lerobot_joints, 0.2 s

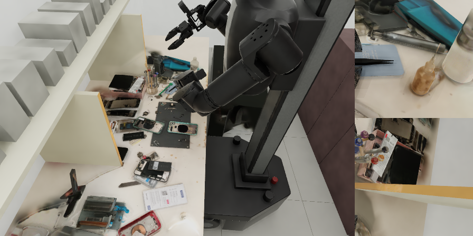R joints 19 -7 -29 -152 17 71 60, 376 -346 253, 78 20 -59, 25 -97 0, 92. L joints -45 0 -103 -74 -15 23 -7, 308 -300 19, 26 -75 -61, -57 39 -73, 17. Camera 223 791 886, 5 -68 -73, -100 -8 0
{"right_j1.pos": 18.7, "right_j2.pos": -7.5, "right_j3.pos": -29.0, "right_j4.pos": -152.2, "right_j5.pos": 17.0, "right_j6.pos": 70.5, "right_j7.pos": 59.5, "right_grip.pos": 100, "left_j1.pos": -45.0, "left_j2.pos": -0.2, "left_j3.pos": -103.5, "left_j4.pos": -73.9, "left_j5.pos": -14.8, "left_j6.pos": 23.3, "left_j7.pos": -6.8, "left_grip.pos": 19}

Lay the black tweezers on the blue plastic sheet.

{"right_j1.pos": 18.7, "right_j2.pos": -7.5, "right_j3.pos": -29.0, "right_j4.pos": -152.2, "right_j5.pos": 17.0, "right_j6.pos": 70.5, "right_j7.pos": 59.5, "right_grip.pos": 100, "left_j1.pos": -45.4, "left_j2.pos": 1.0, "left_j3.pos": -103.4, "left_j4.pos": -76.5, "left_j5.pos": -14.8, "left_j6.pos": 24.8, "left_j7.pos": -7.5, "left_grip.pos": 20}
